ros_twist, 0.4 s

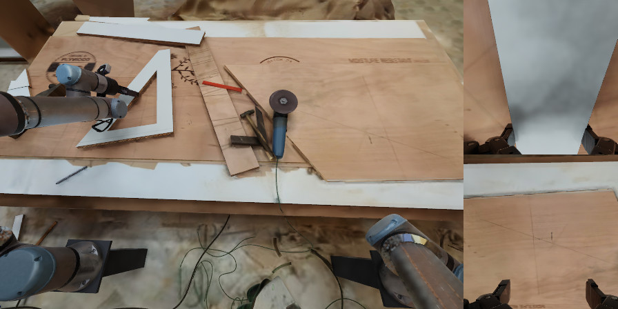R 367 -612 406, 46 -1 -89, 3 100 0, 87. L 773 560 27, 53 -20 -83, 36 93 0, 78. Camera 82 1 754, 43 4 -90, 3 -100 -3

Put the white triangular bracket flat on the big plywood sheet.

right_twist: {linear: {x: 0.000, y: 0.000, z: 0.000}, angular: {x: 0.00, y: 0.00, z: 0.00}}
right_gripper: {position: 0.087}
left_twist: {linear: {x: -0.002, y: 0.000, z: 0.027}, angular: {x: 0.00, y: 0.00, z: 0.00}}
left_gripper: {position: 0.037}
